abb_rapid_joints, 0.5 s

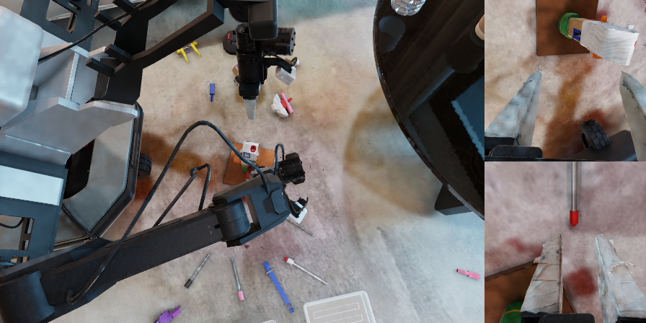R joints 29 140 -104 -6 -34 47, 385 -113 53, 21 -14 -97, -56 -83 0, 24. L joints -28 102 -56 -18 -1 -9, 324 108 239, 8 -43 -90, -13 -90 42, 69. Camera 298 -308 987, 0 33 -94, 100 0 0
T_ROB_R: MoveAbsJ [29.4,140.0,-103.8,-5.7,-33.7,47.4], vmax, fine, tool0;
T_ROB_R: g_MoveTo 24.5;
T_ROB_L: MoveAbsJ [-28.0,101.7,-56.2,-17.6,-1.3,-8.5], vmax, fine, tool0;
T_ROB_L: g_MoveTo 69.3;

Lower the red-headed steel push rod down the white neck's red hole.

T_ROB_R: MoveAbsJ [27.1,148.2,-117.4,-0.5,-31.5,45.7], vmax, fine, tool0;
T_ROB_R: g_MoveTo 23.2;
T_ROB_L: g_MoveTo 69.8;
